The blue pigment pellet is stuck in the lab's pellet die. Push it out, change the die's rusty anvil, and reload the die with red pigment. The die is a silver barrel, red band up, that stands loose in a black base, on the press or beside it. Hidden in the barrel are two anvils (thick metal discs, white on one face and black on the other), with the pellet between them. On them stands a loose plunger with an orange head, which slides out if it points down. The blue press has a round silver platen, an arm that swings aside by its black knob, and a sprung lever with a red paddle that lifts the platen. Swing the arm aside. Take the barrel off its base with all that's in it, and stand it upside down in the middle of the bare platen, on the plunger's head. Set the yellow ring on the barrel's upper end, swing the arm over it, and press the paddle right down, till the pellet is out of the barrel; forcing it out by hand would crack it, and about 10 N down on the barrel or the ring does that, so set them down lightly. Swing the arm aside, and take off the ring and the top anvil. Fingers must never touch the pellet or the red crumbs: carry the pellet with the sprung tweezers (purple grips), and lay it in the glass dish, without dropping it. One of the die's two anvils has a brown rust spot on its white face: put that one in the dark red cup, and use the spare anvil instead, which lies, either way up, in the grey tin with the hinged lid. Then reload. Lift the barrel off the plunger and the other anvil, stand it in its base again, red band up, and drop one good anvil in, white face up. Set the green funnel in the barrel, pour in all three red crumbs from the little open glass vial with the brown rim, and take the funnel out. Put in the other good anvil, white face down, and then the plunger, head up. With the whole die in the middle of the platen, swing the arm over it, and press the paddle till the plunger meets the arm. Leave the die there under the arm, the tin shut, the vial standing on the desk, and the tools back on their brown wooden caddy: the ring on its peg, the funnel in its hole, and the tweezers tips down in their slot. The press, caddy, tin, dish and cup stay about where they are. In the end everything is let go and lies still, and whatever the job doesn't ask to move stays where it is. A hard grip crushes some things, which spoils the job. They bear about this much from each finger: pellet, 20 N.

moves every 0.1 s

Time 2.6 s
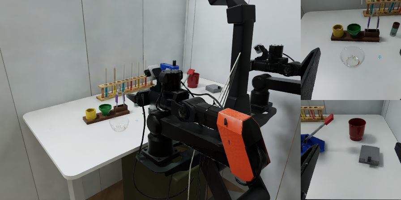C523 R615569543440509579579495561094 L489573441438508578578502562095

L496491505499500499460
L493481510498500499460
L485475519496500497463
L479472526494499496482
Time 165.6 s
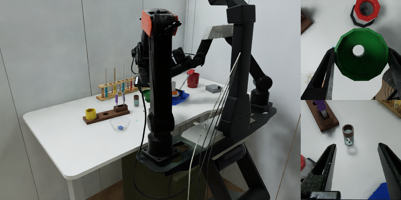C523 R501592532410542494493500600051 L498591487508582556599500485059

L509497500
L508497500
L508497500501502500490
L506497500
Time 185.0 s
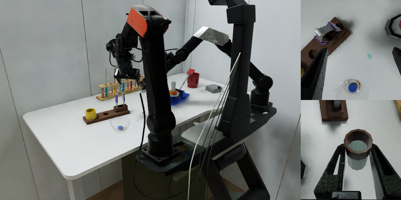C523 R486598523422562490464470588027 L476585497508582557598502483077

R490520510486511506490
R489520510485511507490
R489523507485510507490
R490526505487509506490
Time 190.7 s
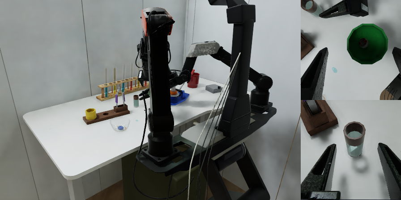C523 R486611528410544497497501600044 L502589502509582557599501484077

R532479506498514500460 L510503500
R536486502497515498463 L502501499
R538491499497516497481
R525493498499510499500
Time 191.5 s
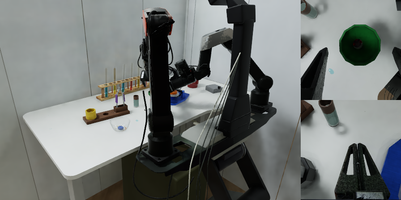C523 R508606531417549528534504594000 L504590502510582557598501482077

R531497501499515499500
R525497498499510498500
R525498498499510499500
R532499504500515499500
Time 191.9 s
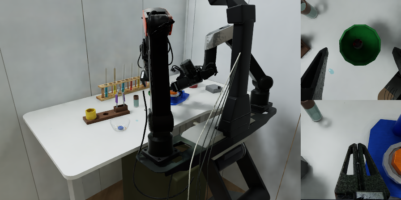C523 R520605533426550545555505584000 L504590502510582557598501482077

R526500501500510498500
R525500502499510498500
R531500508499515499500
R525500505500510498500
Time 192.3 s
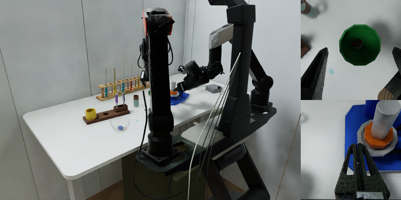C523 R532606536437553557569504572000 L504590502510582557598501482077

R525501506500510498500
R530501511500514499500
R525502508501511499500
R524502510501511499500
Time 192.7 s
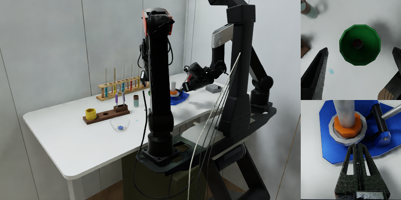C523 R542607540449553567580503559000 L504590502510582557598501482077

R529503514500514499500
R526503513500512498500
R526503515500512498500
R530503517501515499500
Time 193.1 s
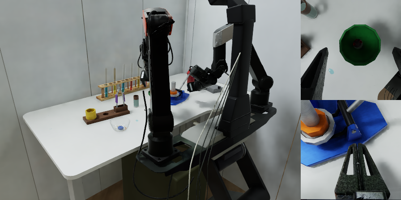C523 R553609545463554575590501543000 L504590502510582557598501482077

R526502515501512499500
R526503515501512499500
R530504518501515500500
R526504516501512498500
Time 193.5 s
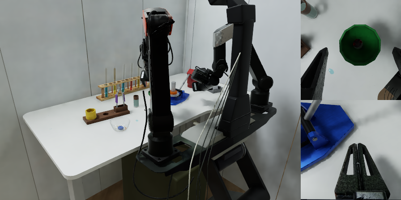C523 R564611551478554581597500526000 L504590502510582557598501482077

R526504515501512498500
R530505517501515499500
R527505515501513498500
R528505515501513498500
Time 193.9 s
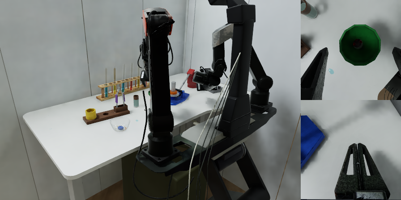C523 R575612557494553584600499508000 L504590502510582557598501482077

R531506517501515499500
R526505514501512499500
R527505514501513499500
R531505515501515499500
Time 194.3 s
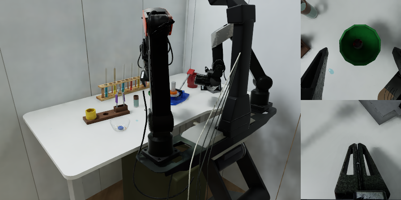C523 R585614563510552585599499489000 L504590502510582557598501482077

R526504513501513499500
R523503511501511499500
R521503510501510500500
R520503509501510500500
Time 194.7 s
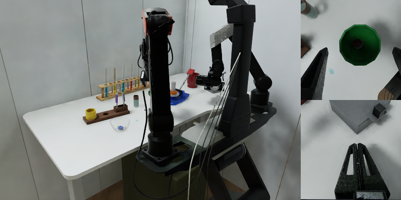C523 R593615567522552583597499475000 L504590502510582557598501482077

R517503507501508499500
R511502505501505499500
R509502504501505500500
R508501504501505500500
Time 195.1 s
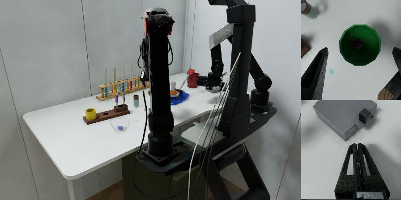C523 R599616569530551581594499466000 L504590502510582557598501482077

R508501504500504500500
R507501504500504500500
R507501504501504501500
R507502504501504501500
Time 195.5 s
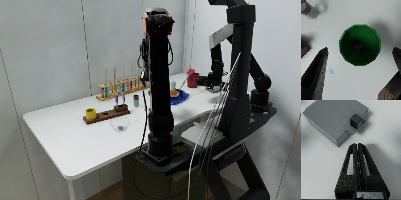C523 R602616571534550579592499461000 L504590502510582557598501482077

R505502502
R502501501
hold
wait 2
L501505501
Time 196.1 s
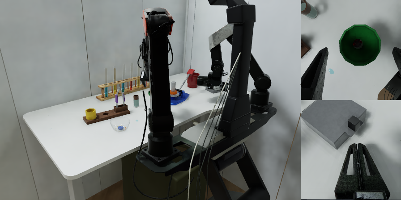C523 R603617571535550579591499460000 L504590502509581557598501483077

L501509502
L501513502
L501514502
L502512502
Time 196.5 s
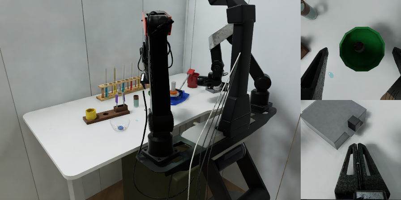C523 R603617571535550579591500459000 L504593503509581558599501483077

L502509501
L502508501
L501509502
L501509502
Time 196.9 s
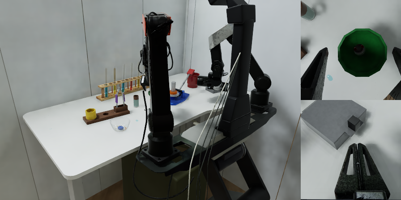C523 R603617571535550579591500459000 L504596504509581558599501483077

L501508501
L501506500
L501504500
L501502500
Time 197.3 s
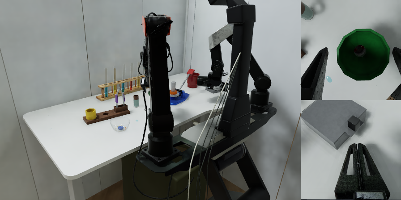C523 R603617571535550579591500459000 L504598504509581557599501483077

L501501500500500499471
L501501500500500499471
L500501500499500500483
L500501500499500500489
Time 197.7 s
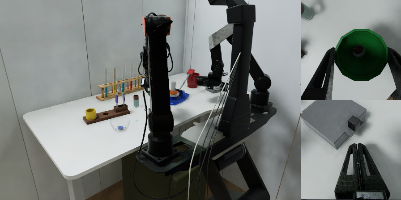C523 R603617571535550579591500459000 L504598504509581557599501483060

L501501500500500500489
L501501499499500500489
hold
hold
L500502499
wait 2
L500496500
L499491501501500500490
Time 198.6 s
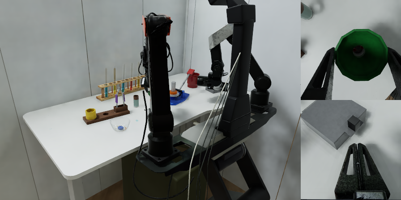C523 R603617571535550579591500459000 L504598504510582556599500483060

L500485501
L500480501
L493475500
L487473499503498500490
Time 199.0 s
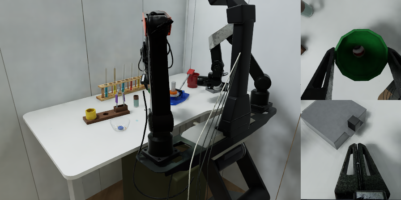C523 R603617571535550579591500459000 L504593503510583554599499483060

L474478496503495500490
L465484493503494501490
L467490492502493501490
L467496491502493501490
